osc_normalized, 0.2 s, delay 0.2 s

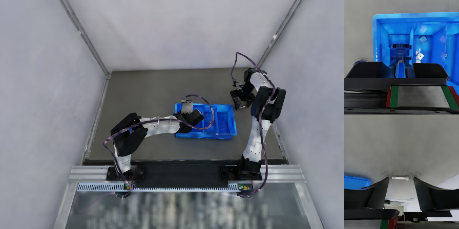R 414 -406 17, -1 0 -100, 25 -97 0, 75. L 292 -24 58, 72 -3 -70, -5 -100 -1, 12. Camera -103 19 855, 48 4 -87, 0 -100 -4

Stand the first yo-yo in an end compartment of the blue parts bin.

[0.000, 0.000, 0.000, 0.000, 0.000, 0.000, -0.77, -0.005, -0.005, -0.001, 0.000, 0.000, 0.000, 1.00]
